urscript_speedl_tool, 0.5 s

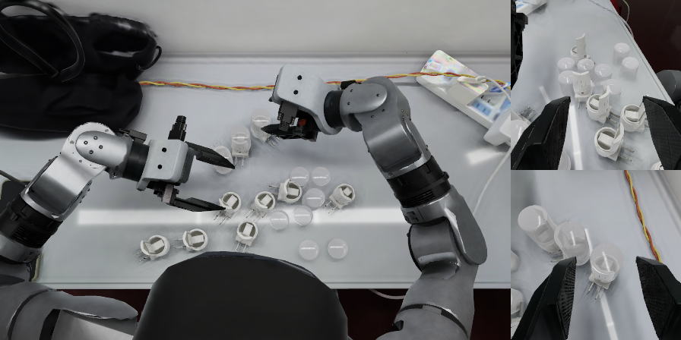R 25 608 216, -74 65 18, 25 2 97, 43. L -42 574 102, 89 41 -19, -21 0 -98, 53. Camera 707, 0 98 21, 100 0 0

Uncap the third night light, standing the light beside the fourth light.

speedl(in_tool([-0.001, -0.002, -0.002, 0.00, 0.00, 0.00]), a=5) # right
rq_move(124) # right
speedl(in_tool([-0.002, 0.004, -0.001, 0.00, 0.00, 0.00]), a=5) # left
rq_move(89) # left
